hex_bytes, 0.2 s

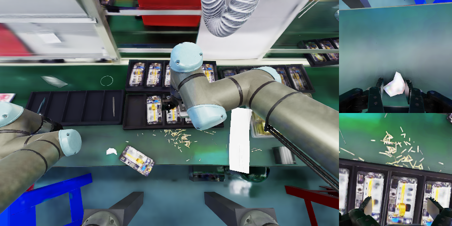R 43 568 235, 0 100 0, -99 0 -16, 87. L -462 683 138, 0 100 0, -99 0 11, 38. Camera 699, 0 93 36, 100 0 0

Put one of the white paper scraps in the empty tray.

8008008008008008000098017FF6E2800800800FFF
